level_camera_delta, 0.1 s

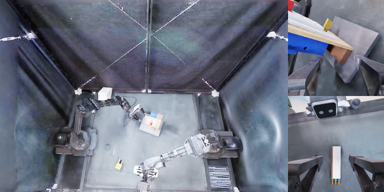R 14 1212 6, -5 97 -25, -98 -1 18, 47. L 2 1180 389, 74 46 -49, -64 71 -29, 57. Camera 1251, 0 90 44, 100 -1 0

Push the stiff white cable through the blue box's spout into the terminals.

R502522495500500498501 L500500500500500500501
